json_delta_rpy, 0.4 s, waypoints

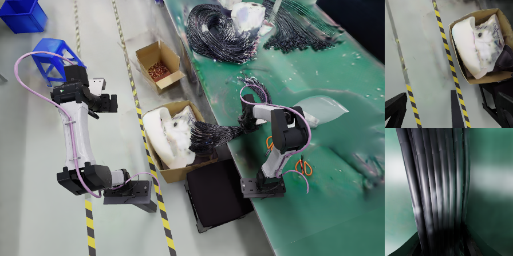R 308 -280 19, 15 -8 -98, -92 -37 -11, 33. L 269 358 308, 44 1 -90, 3 -100 0, 90. Camera -195 13 990, 47 -1 -88, -2 -100 0

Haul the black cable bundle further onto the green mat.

{"right": {"position": {"x": 5.4, "y": -16.8, "z": 32.0}, "rotation": {"roll": -0.2, "pitch": 0.4, "yaw": -0.6}, "grip": 0.00}}
